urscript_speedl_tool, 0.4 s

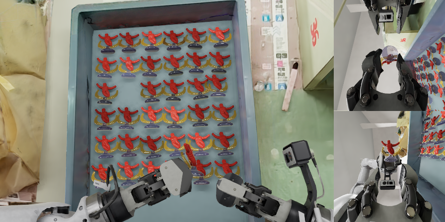R 28 647 18, -90 0 44, 0 100 -1, 46. L -37 648 38, 91 2 42, -2 100 0, 31. Camera 897, -10 97 23, 99 11 0

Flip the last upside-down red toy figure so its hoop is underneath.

speedl(in_tool([-0.001, -0.003, 0.002, 0.00, 0.00, 0.00]), a=5) # right
rq_move(158) # right
speedl(in_tool([0.001, 0.000, 0.000, 0.00, -0.01, -0.01]), a=5) # left
rq_move(200) # left
